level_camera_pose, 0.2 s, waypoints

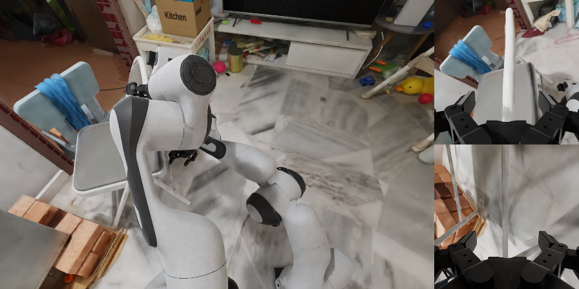R -252 941 556, -56 75 -35, 72 65 24, 85. L -223 412 484, -56 61 57, 82 50 28, 85. Camera 1193, -4 81 58, 100 5 0
R437735389444575465572565524085 L444603371444561557582550528085

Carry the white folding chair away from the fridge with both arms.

R429743386443576467573564523068 L438610380445562557583549527070
